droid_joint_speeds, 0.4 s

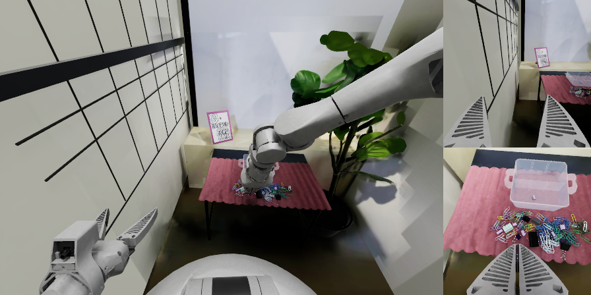R joints 64 -31 -138 -116 160 3 -48, 524 -104 61, 37 -1 -93, -3 -100 0, 3. L joints 127 -2 -9 -164 -6 16 -6, 343 262 189, 95 0 -33, -1 -100 -2, 119. Base. Camera 40 24 609, 82 -2 -57, -3 -100 -1

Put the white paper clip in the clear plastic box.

[0.24, -0.06, 0.09, 0.25, 0.16, -0.49, -0.02, 1.00, 0.00, 0.00, 0.00, 0.00, 0.00, 0.00, 0.00, 0.01, 0.000, 0.000, 0.000]
